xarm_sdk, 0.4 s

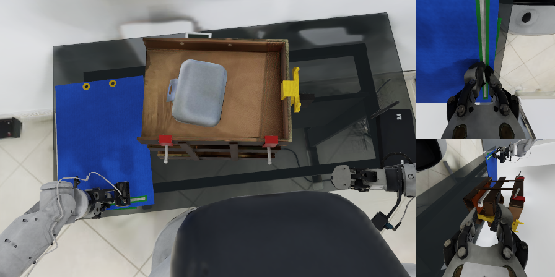R 213 -302 224, 12 91 -39, 18 37 91, 39. L 230 345 24, 0 -18 -98, -100 -2 0, 0. Camera 185 28 1056, 20 -2 -98, -11 -99 0
right.set_servo_cartesian([213.3, -302.3, 224.1, 113.3, -6.8, 169.5])
right.set_gripper_position(277)
left.set_servo_cartesian([229.5, 344.9, 23.9, 179.9, -10.1, -88.8])
left.set_gripper_position(0)

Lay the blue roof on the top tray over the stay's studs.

right.set_servo_cartesian([213.5, -302.3, 224.2, 113.3, -6.8, 169.5])
right.set_gripper_position(282)
left.set_servo_cartesian([229.6, 344.2, 18.7, 179.9, -10.2, -88.9])
